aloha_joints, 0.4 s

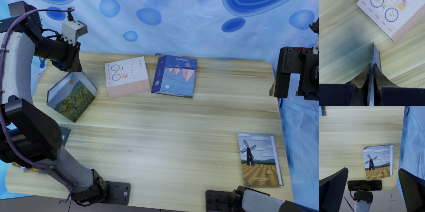R joints -12 85 111 -88 -4 -10, 270 -280 308, 47 -2 -88, -3 -100 1, 87. L joints 21 111 105 -68 25 49, 398 335 165, 40 -30 -87, -53 -85 5, 4. Camera 53 0 723, 36 7 -93, 8 -100 -4
[0.372, 1.933, 1.838, -1.185, 0.437, 0.853, 0.04, -0.212, 1.485, 1.932, -1.537, -0.076, -0.167, 1.00]

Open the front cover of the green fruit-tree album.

[0.242, 1.569, 1.447, -0.961, 0.280, 0.792, 0.00, -0.212, 1.485, 1.932, -1.537, -0.076, -0.167, 1.00]
